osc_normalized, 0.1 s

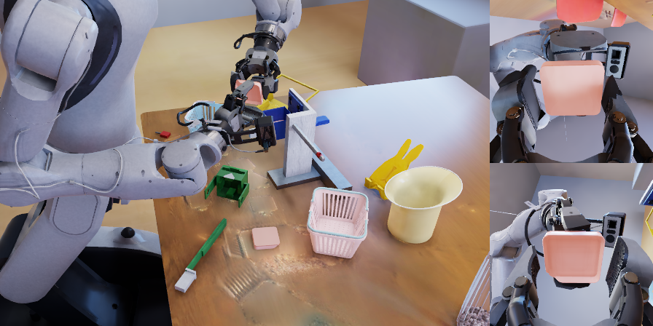R 334 -6 297, 60 75 27, 17 21 -96, 73. L 329 14 296, -33 -81 -49, 91 -41 7, 63. Camera 282 -989 822, 3 81 -59, 100 -3 0

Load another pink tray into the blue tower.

[0.000, 0.000, 0.000, 0.000, 0.000, 0.000, -0.27, 0.000, 0.000, 0.000, 0.000, 0.000, 0.000, 0.26]
